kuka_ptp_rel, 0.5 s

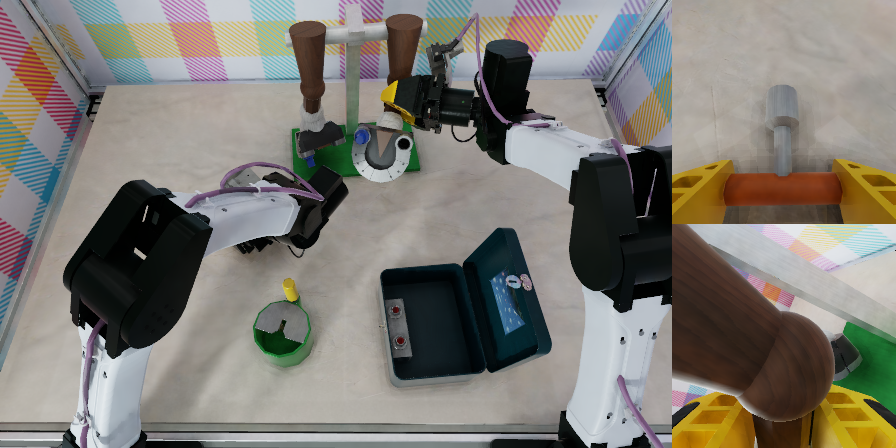R joints 9 128 91 19 -62 47, 531 -79 175, 31 94 -14, 39 -26 -88, 29. L joints -36 126 82 -44 -54 -86, 401 179 25, 49 65 -58, 78 -62 -4, 64. Camera 1 -3 701, 49 2 -87, 0 -100 -2

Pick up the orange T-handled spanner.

R: GRIP(0.0)
L: PTP_REL {A1 7.07, A2 -6.19, A3 1.11, A4 -2.81, A5 17.90, A6 -2.94}
L: GRIP(22.1)
